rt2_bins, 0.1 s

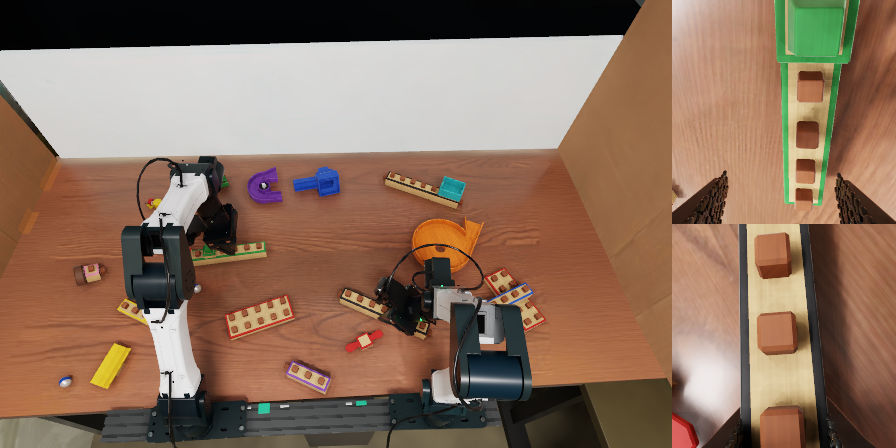R 224 -168 19, 25 58 -78, 89 -46 -5, 32. L 400 211 86, -5 -13 -99, 100 7 -6, 54. Camera -150 -30 964, 56 -2 -83, -4 -100 0

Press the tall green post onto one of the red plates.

0 128 128 128 128 128 128 255 128 123 126 132 128 128 120
